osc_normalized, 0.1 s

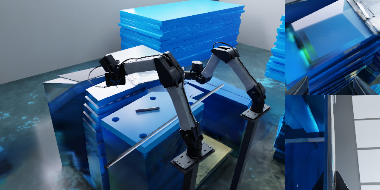R 573 -162 703, 77 64 -4, 6 0 100, 9. L 541 313 818, 70 -43 -57, -52 -86 1, 49. Camera -460 954 1401, 67 -56 -49, -64 -77 0

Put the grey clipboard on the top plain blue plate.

[-0.022, -0.086, -0.005, 0.000, 0.000, 0.000, 1.00, 0.000, 0.000, 0.000, 0.000, 0.000, 0.000, -0.01]
